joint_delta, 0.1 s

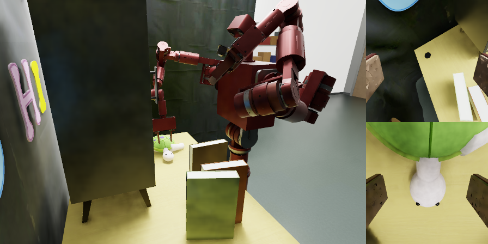R joints 10 73 -44 -89 110 41 150, 363 -259 111, 0 18 -98, -100 2 1, 69. L joints -22 68 -57 -116 -81 139 -46, 386 385 587, 76 -1 -65, -33 -87 -37, 74. Camera 680 926 677, -32 -88 -34, -94 34 0

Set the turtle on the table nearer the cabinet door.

R446521490534472471496495
